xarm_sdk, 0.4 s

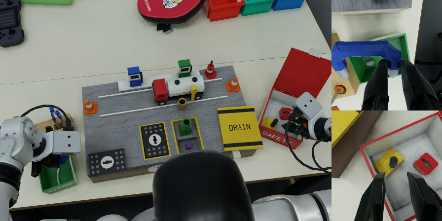R 263 -326 83, 55 34 -76, 53 -85 1, 26. L 224 277 131, -1 -14 -99, -100 0 1, 14. Camera -55 55 849, 46 -7 -88, -14 -99 0
right.set_servo_cartesian([263.5, -325.6, 83.2, 179.4, -40.1, 32.5])
right.set_gripper_position(265)
left.set_servo_cartesian([224.0, 277.1, 130.9, 179.6, -8.0, -90.0])
left.set_gripper_position(141)

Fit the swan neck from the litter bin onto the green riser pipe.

right.set_servo_cartesian([263.3, -325.5, 83.0, 179.5, -40.1, 32.4])
right.set_gripper_position(268)
left.set_servo_cartesian([238.5, 216.9, 148.0, 180.2, -14.6, -90.8])
left.set_gripper_position(0)
